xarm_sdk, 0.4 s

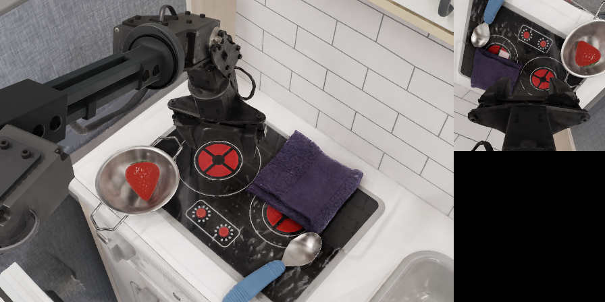R 307 87 107, 13 -7 -99, -45 88 -12, 56. Camera 39 -180 606, 42 41 -81, 70 -72 0
arm.set_servo_cartesian([307.5, 86.7, 107.3, -173.1, 4.8, -152.4])
arm.set_gripper_position(850)

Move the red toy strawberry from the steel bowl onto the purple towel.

arm.set_servo_cartesian([263.1, 137.3, 103.6, -171.0, 2.5, -139.4])
arm.set_gripper_position(774)
